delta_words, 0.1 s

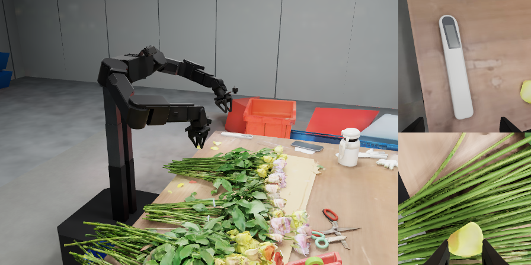R 0 674 1667, 8 99 6, 83 -4 -55, 26. L 165 641 2129, 36 85 -38, -49 -17 -85, 59. Camera 788, 0 34 94, 100 0 0

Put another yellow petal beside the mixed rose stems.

R right 22 down 8 away 81 tipaway 3 cw 5 close 2 L right 0 open 1
